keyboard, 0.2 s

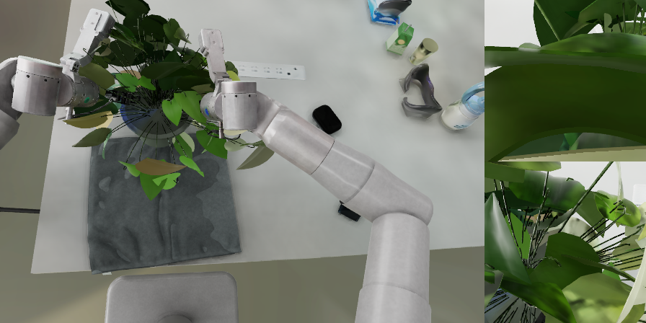R 10 692 418, -30 83 47, 94 20 26, 17. L -145 690 428, 34 79 50, 93 -20 -32, 17. Camera 860, 17 91 37, 98 -19 0

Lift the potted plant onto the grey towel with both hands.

R> d4 s27 x17 L> d4 s27 x17
